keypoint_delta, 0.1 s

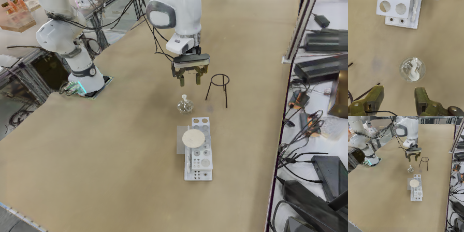R 1 564 667, -3 100 0, -100 -3 -8, 48. Camera 724, -9 75 65, 99 12 0

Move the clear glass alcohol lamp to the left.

R486501494498498500508500499
